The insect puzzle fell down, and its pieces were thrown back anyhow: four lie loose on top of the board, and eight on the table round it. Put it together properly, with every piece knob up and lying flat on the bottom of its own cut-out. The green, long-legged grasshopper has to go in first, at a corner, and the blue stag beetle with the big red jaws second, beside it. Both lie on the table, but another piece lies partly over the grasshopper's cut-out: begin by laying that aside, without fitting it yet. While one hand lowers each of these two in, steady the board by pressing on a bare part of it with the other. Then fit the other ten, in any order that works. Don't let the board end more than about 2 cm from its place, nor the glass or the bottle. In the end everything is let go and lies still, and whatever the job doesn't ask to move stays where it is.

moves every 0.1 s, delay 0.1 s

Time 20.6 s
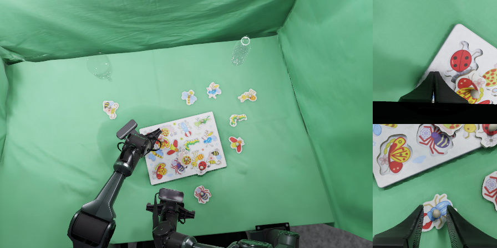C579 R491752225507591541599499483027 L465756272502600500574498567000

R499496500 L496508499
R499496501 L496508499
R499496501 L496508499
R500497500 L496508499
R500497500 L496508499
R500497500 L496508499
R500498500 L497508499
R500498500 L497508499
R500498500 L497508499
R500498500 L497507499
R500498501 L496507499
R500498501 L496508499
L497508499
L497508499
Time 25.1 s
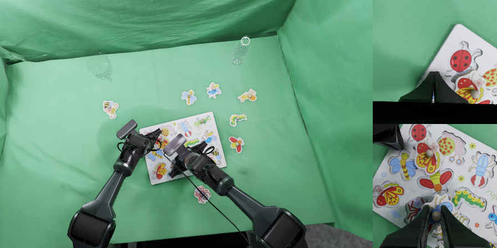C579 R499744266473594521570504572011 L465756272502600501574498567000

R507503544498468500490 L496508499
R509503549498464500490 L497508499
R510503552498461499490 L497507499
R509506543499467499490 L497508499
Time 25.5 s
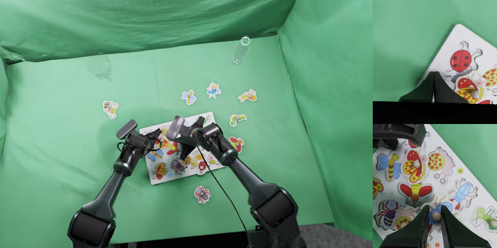C579 R501744284467594506534506594011 L465756272502600501574498567000

R508509533499474500490 L496508499
R502514515498485500490 L497507499
R495517502498492501490 L497508499
R493516496498497501490 L497508499
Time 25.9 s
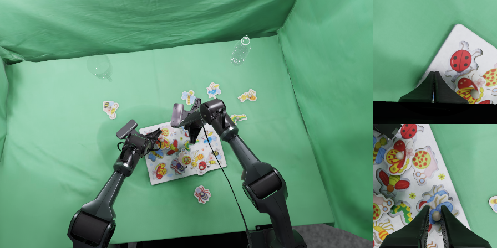C579 R503747292468595498513506599011 L465756272502600501574498567000

R492513496 L497507499
R493510498 L497508499
R495508499 L496508499
R496506500 L496508499
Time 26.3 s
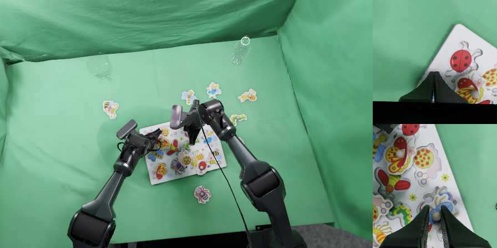C579 R502749291468595496511508599011 L465756272502600501574498567000

R496505500 L497507499
R497505501 L497507499
R497505500 L497508499
R496505500 L496508499
R496505501 L497507499
R496504501 L497508499
R496504501 L497508499
R496504501 L497508499
R496504501 L496508499
R496504501 L497508499
R496504501 L497508499
R494506500 L496508499
R492509499 L497508499
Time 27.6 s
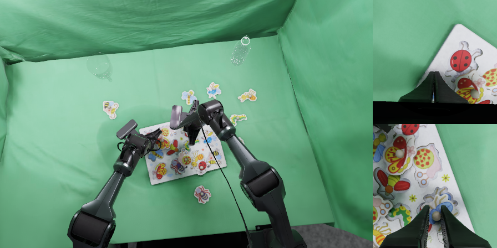C579 R502750291468595496512508599011 L465756272502600501574498567000

R494510499 L497507499
R497510499 L497507499
R499509499 L496508499
R499507499 L496508499
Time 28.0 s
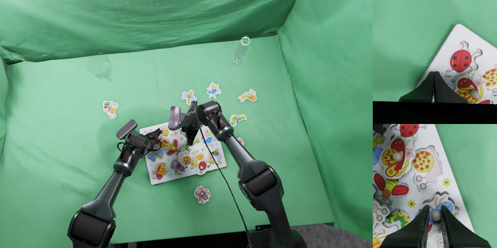C579 R500753291467594496512508599011 L465756272502600501574498567000

R499506500 L497508499
R499506500 L497508499
R500505501501501502490 L496508499
R501505502503501503490 L497507499
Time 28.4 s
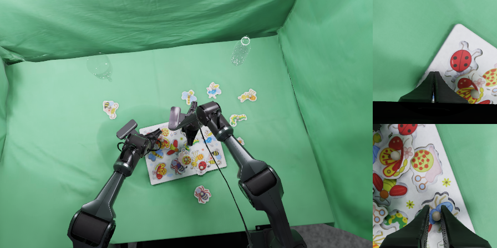C579 R500754291467594497512508599011 L465756272502600501574498567000

R502505503503501504490 L497507499
R503504503504501504490 L497508499
R503503503504501504490 L496508499
R504503503504501505490 L496507499
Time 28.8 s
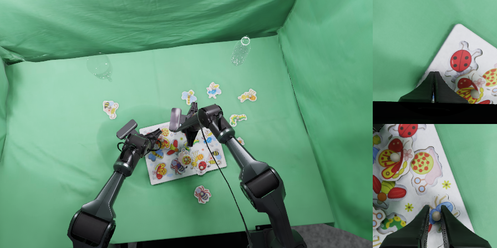C579 R499754291463593500511504599011 L465756272502600501574498567000

R501502501504500505490 L497508499
R499501499504500505490 L497508499
R499501499503500503490 L496508499
L496507499
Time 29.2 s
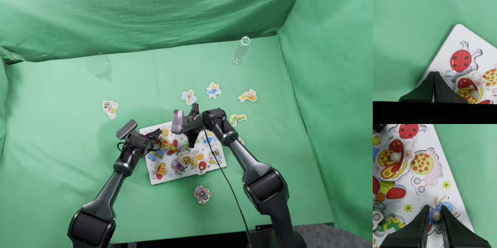C579 R499755291458591504511501599011 L465756272502600501574498567000

L497508499
L497508499
L497508499
L497508499
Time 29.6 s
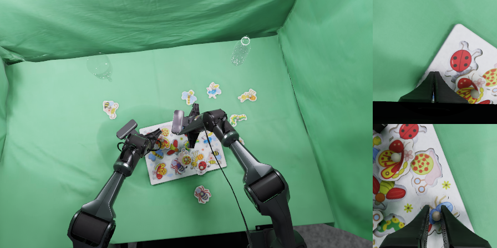C579 R499755291457590505511500599011 L465756272502600501574498567000

L496507499
L497508499
L497508499
L497507499
L496507499
L497508499
L497508499
R500500500500500500517 L497508499
R500499500500500500517 L497508499
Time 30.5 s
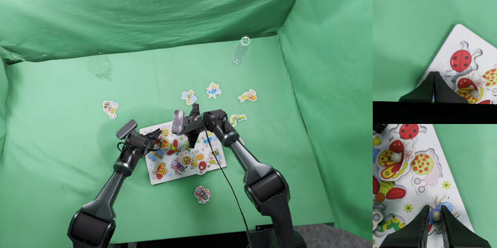C579 R499755291457590505511500599014 L465756272502600501574498567000

R500499500500500500512 L497508499
L496507499
R500493499 L497500501
R500487499 L498493502
R503475504501502501500 L498489502
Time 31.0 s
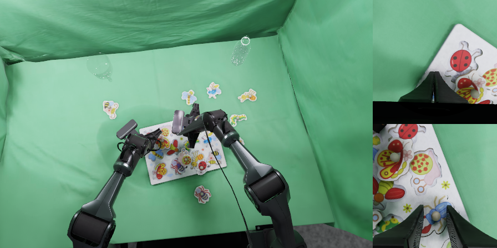C579 R499755291457590506511499599026 L465756272502600501574498567000

R506463510503504502500 L498483502
R522466531503514502500 L500476501501507500500
R539475551501523502500 L502470502503513498500
R553486565500529502500 L507469503505526495528
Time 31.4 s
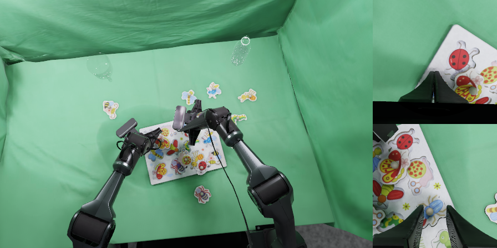C579 R502747296456589510519498598026 L464753272501600500577499564000

R558493570499531502500 L511471504505537493528
R558498568499531503500 L515477504504545493519
R556499566500530504500 L517482504505548492500
R547501554501525503500 L518485503506550492500
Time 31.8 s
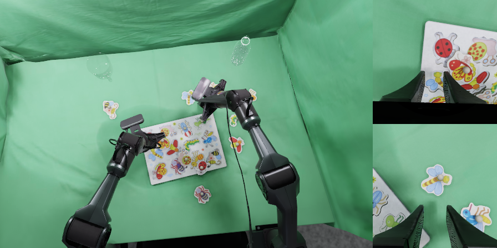C579 R519745319459587526551499586026 L467747274508600502596492528028

R539502544501520503500 L518489503506550492500
R520507524500512501500 L518491503508550492500
R506511510499506500500 L518493503509550492500
R499510502 L518493502511550492500
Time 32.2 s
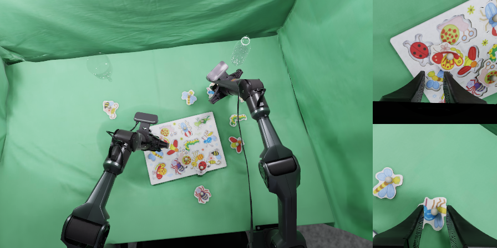C579 R531749332463586535569501572026 L472746275519598501592483466028

R496507501 L519493503512550491500
R497501502 L519493503514549491500
R498499501 L519493503516548490500
L519493503518547490500
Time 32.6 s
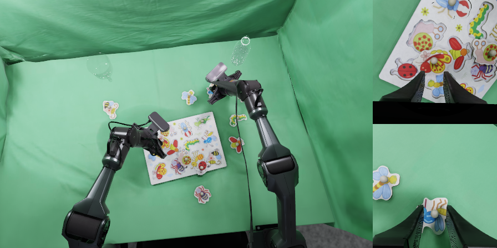C579 R530751332463586535569500572026 L477746276527596502564483425028

L518494504519547490500
L516494504517539491500
L514495504514532492500
R501498501 L508499505509519494500
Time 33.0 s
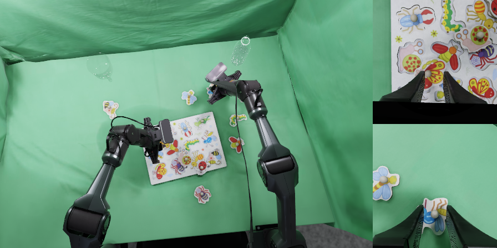C579 R530751333463586535569500572026 L481747276538592503515497401028

L502503506505511496500
R500498501 L499504505502504497500
R500498500 L498503505
R500498500 L501499504
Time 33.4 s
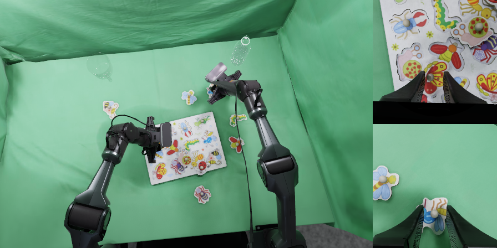C579 R530751333464586535570500572026 L481750277540592502506500400028

R500498501 L503497502
R500498501 L504496501
R500498500 L504495501
R500498501 L504495500
R500498501 L504495500
R500498501 L504495501
R500498500 L504495500
R500498500 L504495500
R500498501 L504495500
R500498501 L504495501
R500498501 L504495500
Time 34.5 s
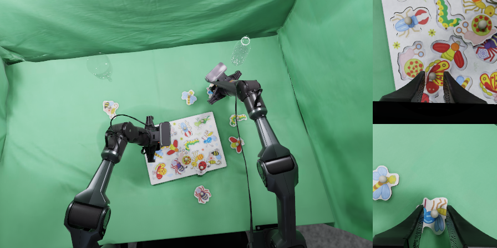C579 R530751333464586535570500572026 L480750277540591503506500400028

R500498500 L503496501
R500498500 L503496501
R500498500 L503496501
L502501502
L502505503
L502508503
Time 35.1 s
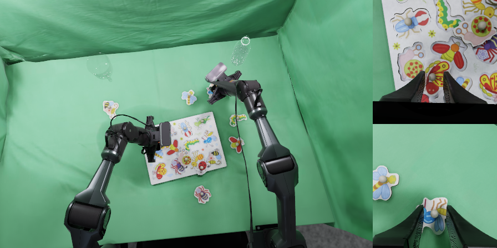C579 R530751333464586535570500572026 L480751277541591503506500400028

L502509503
L502508501
L502507500
L502505500
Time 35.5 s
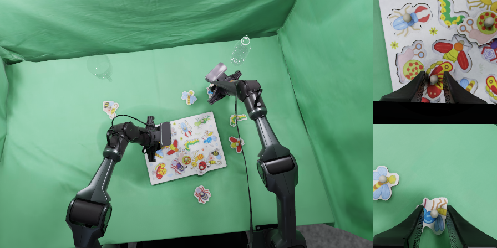C579 R530751333464586535570500572026 L480754278541591503506500400028

L501504500
L501504499500500499473
L501504499499500499473
L501503499499501500487
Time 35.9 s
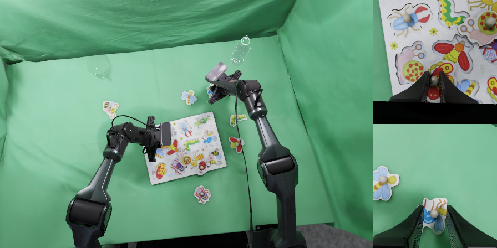C579 R530751333464586535570500572026 L481754278542591504506501400011

L500502499499501500491
L500497499499500500491
L501493500499500500491
L501486499
L500478499499498500491
L500471492500487501491
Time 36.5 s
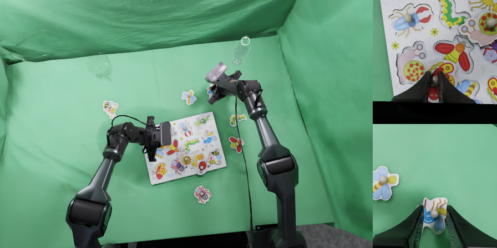C579 R530751333464586535570500572026 L481753278542591503507500400011

L501466485502477502491
L500474480502466504491
L502484478503461505491
L502491480502462504491
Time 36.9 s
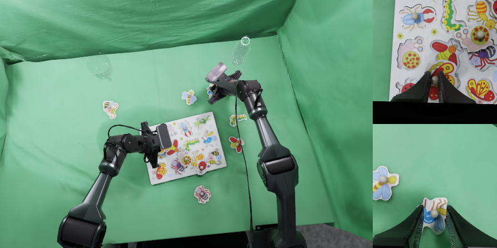C579 R530751333464586535570500572026 L480746272534593516539502408011

L501493483502465503491
L500492486502469503491
L500492487502471503491
L501493487502473503491
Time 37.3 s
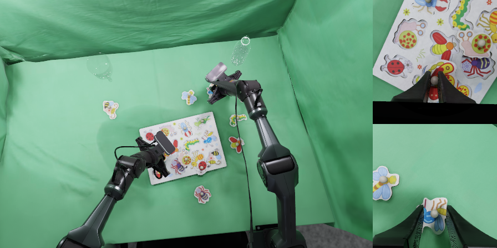C579 R530751333464586535570500572026 L479746266522594526567505426011

L501493487502474502491
L501493487502474502491
L500492487502473502491
L500493485501471503491
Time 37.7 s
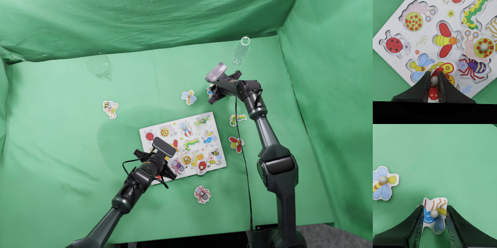C579 R530751333464586535570500572026 L479745261509595531586508449011

L498494482499469503491
L497495479499465504491
L496495477498461504491
L497498480499464504491
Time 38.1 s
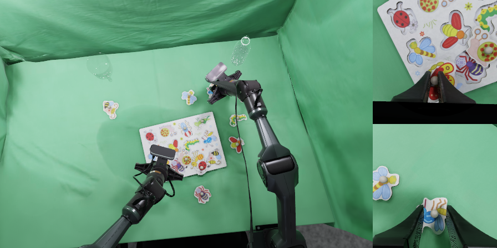C579 R530751333464586535570500572026 L479745253492595529598512487011

L497502484499469503491
L495508493500481502491
L493511501501490502491
L493509504501497502491
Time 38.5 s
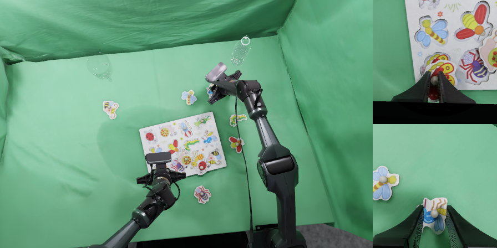C579 R530751333464586535570500572026 L478748249483595525598514513011

L493508504
L496504505
L498501505
L499499504
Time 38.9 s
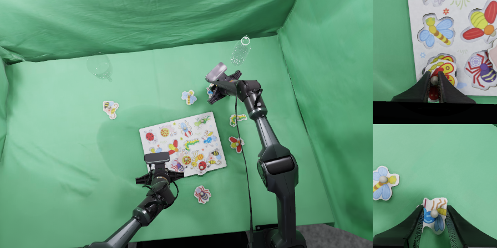C579 R530751333464586535570500572026 L476750249482595524598515513011

L499498503
L499498503
L499499502
L499499502
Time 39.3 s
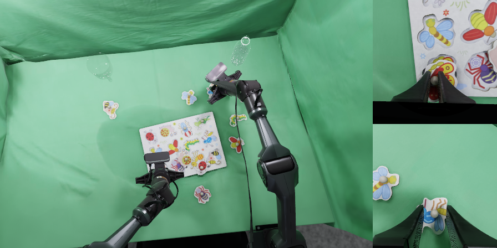C579 R530751333464586535570500572026 L476750250482595525598515513011

L500499502
L500499502
L500499502
L500498502
L500498502
L500499502
L500499502
L500498502
L499501502
L498504503502500500491
L499506503
L499507503
L500506502
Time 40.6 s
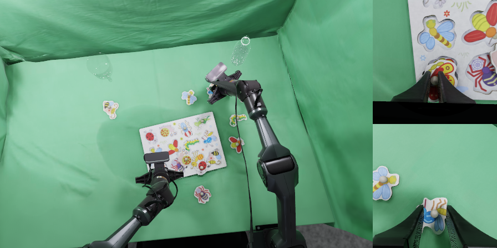C579 R530751333464586535570500572026 L476752250482595526598515513011

L500505501
L500504501
L500503501
L501503501503500498491
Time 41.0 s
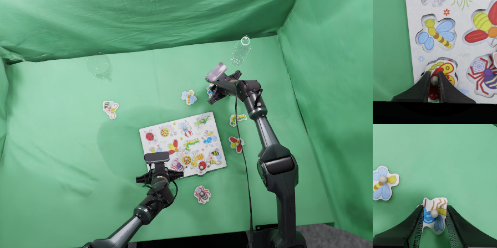C579 R530751333464586535570500572026 L476754250482595526598515514011

L502503500505501496491
L503503499506501495491
L503503498507501495491
L502503498507501495491
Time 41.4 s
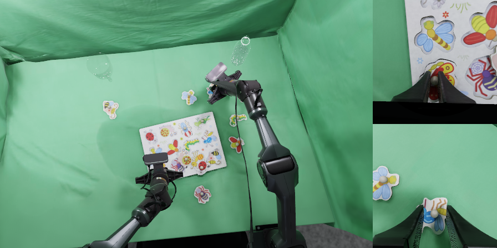C579 R530751333464586535570500572026 L476754251486594531598510514011

L502503498507501495491
L500502499507500495491
L498502501507500495491
L498501501505500497491
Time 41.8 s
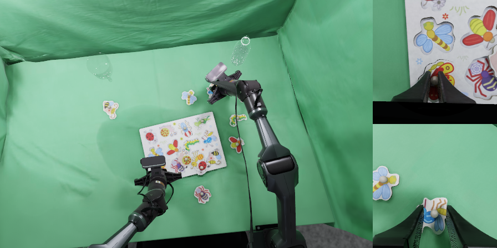C579 R530751333464586535570500572026 L476755251492591540599502515011

L499500500503500498491
hold
hold
hold
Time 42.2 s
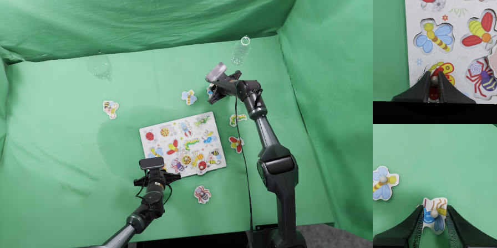C579 R530751333464586535570500572026 L476755251494590542599500515011

hold
R499505499 L500500500500500500519
R498509499 L500499502500500500519
R498512499 L500499502500500500513
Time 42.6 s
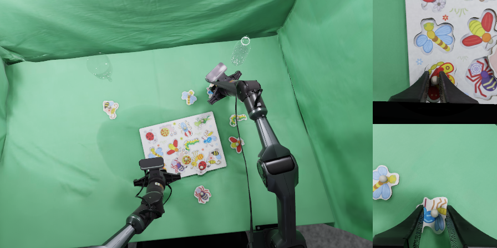C579 R530752332464587535570500572026 L476755251494590542599500515027

R497512499
R497512500 L501494501
R497511500 L501489501
R497510500 L500477502502500498500
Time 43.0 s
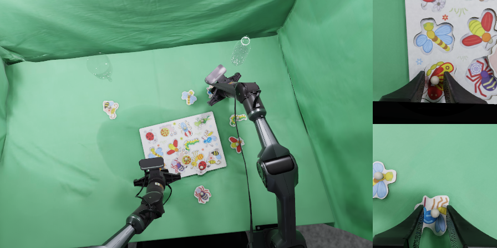C579 R530754332465586536570499572026 L476755251494591542599500514028

R498511499 L500465503505500496500
R498510498499499501473 L493447503509500494500
R498509498499499501473 L485435503512500492500
R498506499499499501488 L467435500509501496500
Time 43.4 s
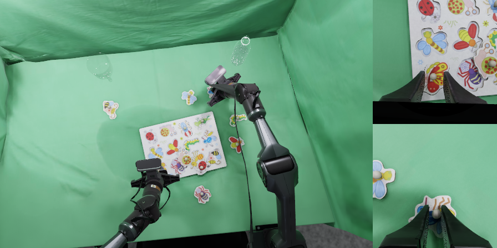C579 R530756332464586536570499572012 L476744251500588548599493513028

R498505500499500501490 L452442496505502502500
R498501500499500501490 L441462492497502508500
R498497500499500501490 L438477490491502510500
R498490500 L438489490486503509500
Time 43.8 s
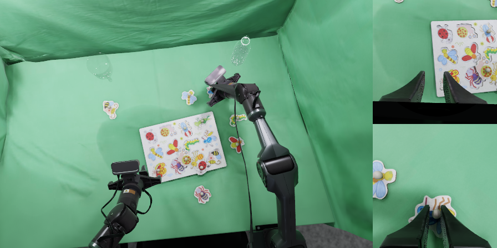C579 R530755332464586536569499572011 L457726250497586550599496513028

R498485499 L440492490485504507500
R498476490498499500490 L443494491485504503500
R498468482497497499490 L446494491485504500500
R497473458495494498490 L458497493487503497500
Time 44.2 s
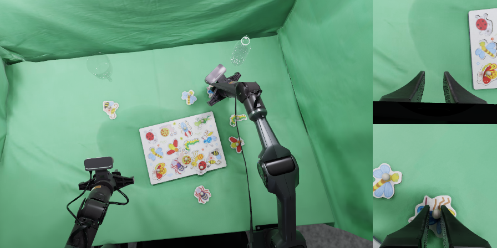C579 R529749330463587534569500573011 L436726247493594534599504512028

R495485437492492498490 L468502495489503496500
R494496424490490497490 L480508497492503497500
R492500422490489498490 L488510499496503498500
R492500426491489498490 L493508501
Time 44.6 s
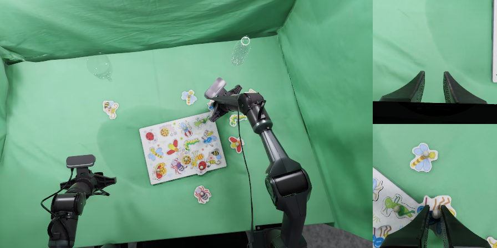C579 R529744306464591520561507579011 L426728245495597524600502510028

R492499429492490498490 L496508501
R493506447494492499490 L499504503
R494514462496494499490 L500501504
R493517480498497500490 L501499504
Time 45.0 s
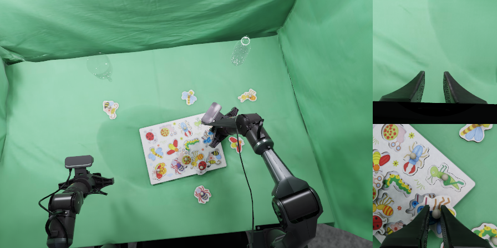C579 R527745286465593509553512584011 L425730245496597524600502509028

R491517489 L502499503
R491512496 L502499503
R492511497 L502499503
R495509498 L502499504
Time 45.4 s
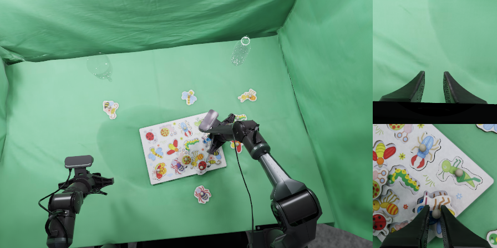C579 R525748284465593509553512584011 L425730245496597524600502509028

R497508498 L502499504
R498506499 L502499503
R498506498 L502499503
R498506499 L502499503
R498506498 L502498503
R498505498 L502498503
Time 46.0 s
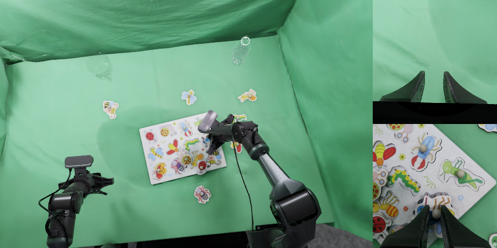C579 R525749283465593510553511584011 L425730245496597524600502509028

R498505499 L501498503
R498505499 L501499503
R498505499 L501498503
R498505499 L501498503
R498505499 L501498503
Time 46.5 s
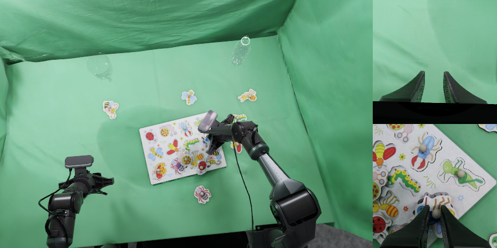C579 R525750283465593509553512584011 L425730245496597524600502509028

R498504499 L501498503
R499502500 L501498503
L501498503
L500498503
